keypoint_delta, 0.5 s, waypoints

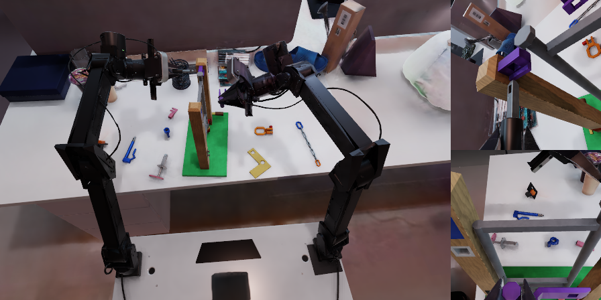R -17 563 514, -91 40 1, 2 2 100, 12. L -157 557 624, 87 37 34, -1 68 -73, 15. Camera 863, -2 85 52, 100 2 0

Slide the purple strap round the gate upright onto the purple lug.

R439474506494484512494484488 L500499500499491511498511490
